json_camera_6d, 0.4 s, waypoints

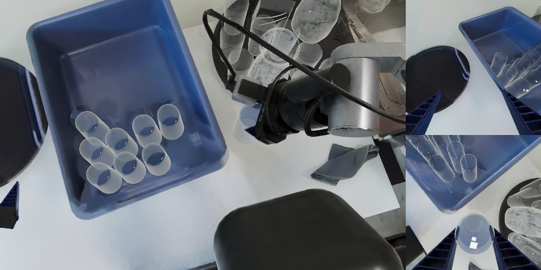R 100 -36 806, -45 8 89, 32 -92 24, 52. L -406 91 747, 8 -64 77, 99 11 -1, 103. Camera 1013, 0 -26 -97
{"right": {"position": [0.100, -0.036, 0.806], "rotation": [-0.837, -0.391, -0.383, 0.316, -0.917, 0.244], "gripper": 0.052}, "left": {"position": [-0.406, 0.091, 0.747], "rotation": [0.079, -0.765, -0.640, 0.994, 0.109, -0.008], "gripper": 0.103}}

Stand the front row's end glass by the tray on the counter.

{"right": {"position": [0.134, -0.022, 0.866], "rotation": [-0.836, -0.395, -0.382, 0.318, -0.915, 0.249], "gripper": 0.043}, "left": {"position": [-0.406, 0.091, 0.747], "rotation": [0.079, -0.765, -0.640, 0.994, 0.109, -0.008], "gripper": 0.103}}
